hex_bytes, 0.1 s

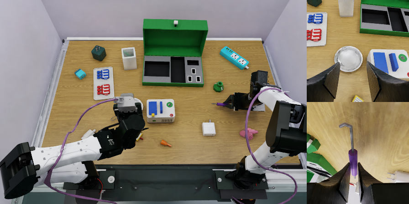R 343 908 502, -19 94 30, -6 29 -95, 12. L -84 781 422, -1 21 98, 100 -8 3, 46. Camera 947, 0 87 49, 100 0 0

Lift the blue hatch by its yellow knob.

74F79A8168BA77D6A5FFF7468E078F7D37D1850749
